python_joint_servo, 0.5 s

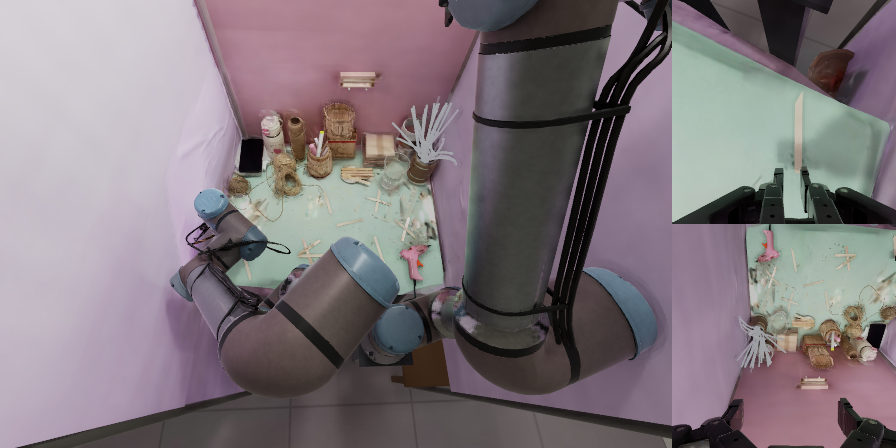R joints -73 -79 -46 -118 82 16, 384 -233 724, 48 0 -88, 1 100 1, 88. L joints -43 -71 -148 -50 90 27, 280 273 59, 1 0 -100, -34 94 0, 18. Camera -91 3 999, 44 -4 -90, -3 -100 2
right.servo_j([-1.278, -1.371, -0.807, -2.057, 1.438, 0.286])
right.gripper.move(0.088)
left.servo_j([-0.756, -1.247, -2.590, -0.875, 1.577, 0.477])
left.gripper.move(0.018)

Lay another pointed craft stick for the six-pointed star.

left.servo_j([-0.660, -1.277, -2.728, -0.708, 1.578, 0.574])
left.gripper.move(0.017)
